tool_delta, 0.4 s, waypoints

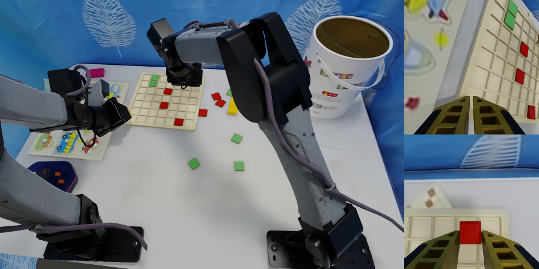R -62 533 555, 7 84 53, 99 -1 -11, 23. L -238 535 416, 35 74 57, 84 -52 17, 2. Camera 555, -3 84 55, 100 4 0

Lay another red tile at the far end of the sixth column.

R504495499499505503494 L497497501502499499501
